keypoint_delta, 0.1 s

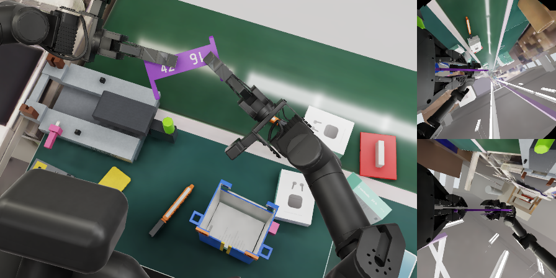R 2 865 493, -72 -31 63, -6 -87 -49, 6. L -77 871 491, 97 8 -25, -5 -87 -49, 32. Camera 1200, 0 94 34, 100 0 0

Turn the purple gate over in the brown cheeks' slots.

R500500500500494497501505503 L509500499499495497500503502
